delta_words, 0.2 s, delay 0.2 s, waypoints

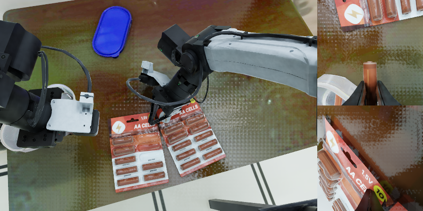R 18 534 167, -53 70 -48, 54 72 44, 0. L -158 454 120, 25 97 3, 1 3 -100, 13. Camera 547, 6 93 36, 100 -6 0

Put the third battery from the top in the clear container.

R right 15 down 26 near 1 tipaway 1 tipright 6 L left 69 up 7 away 6 tipnear 1 cw 6 tipleft 4 close 7
